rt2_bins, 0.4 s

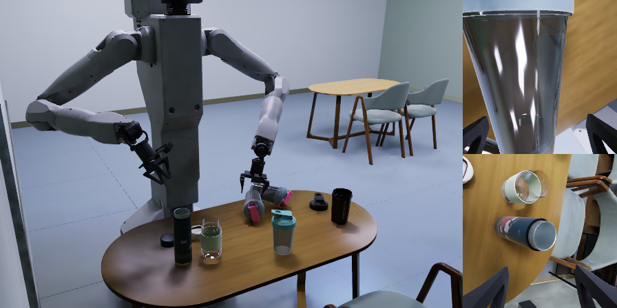R 465 -217 313, 50 40 -77, 78 17 60, 59. L 299 253 84, 0 -22 -98, -51 -84 19, 89. Base. Head 0 64. Camera 1845 -675 932, -83 44 -34, 47 88 0

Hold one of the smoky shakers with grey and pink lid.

0 129 128 129 129 127 127 84 128 131 93 132 139 125 0 128 128 128 128 128
